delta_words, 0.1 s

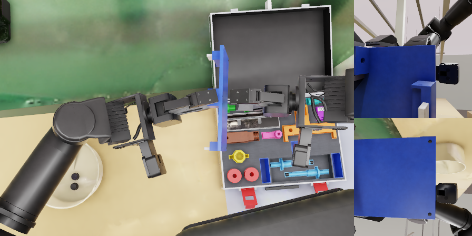R 103 660 139, -96 26 7, -26 -96 -6, 107. L 69 638 139, 94 -26 21, 25 97 5, 34. Camera 904, 0 99 15, 100 0 0

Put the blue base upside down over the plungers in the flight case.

R left 7 down 2 away 1 tipaway 0 close 1 L right 0 tipaway 0 close 34
